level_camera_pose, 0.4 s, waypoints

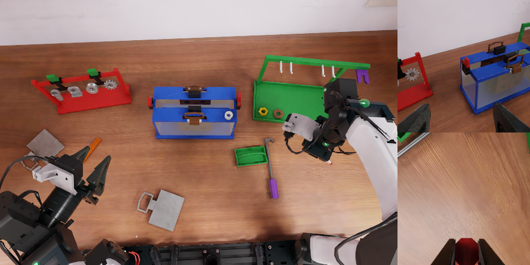R 308 681 217, 3 100 7, 49 -7 87, 17. L -229 548 151, 39 20 90, 91 1 -40, 50. Camera 797, 0 94 35, 100 0 0
R577670304503600507549493587017 L443637288539520590591501460050

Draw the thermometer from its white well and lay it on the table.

R589681301524597490545498589000 L443637288539520590592502460050
